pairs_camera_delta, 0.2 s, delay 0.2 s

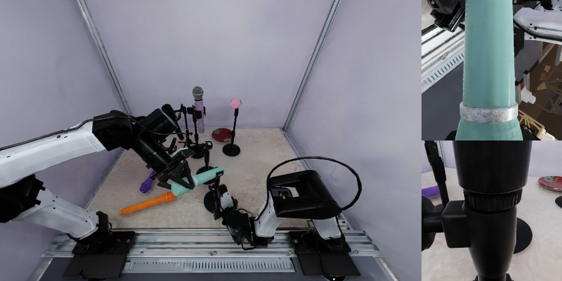R 25 229 632, -41 -51 75, 91 -28 31, 14. L -73 135 421, 64 74 19, 67 -42 -61, 44. Camera 662, 0 -76 -65

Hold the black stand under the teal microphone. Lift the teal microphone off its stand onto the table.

R: position x=+0 y=+0 z=+0 rotation rx=+0.0 ry=+0.0 rz=+0.1 grip=-14 | L: position x=-43 y=+6 z=-50 rotation rx=+0.1 ry=-0.1 rz=+0.4 grip=-44
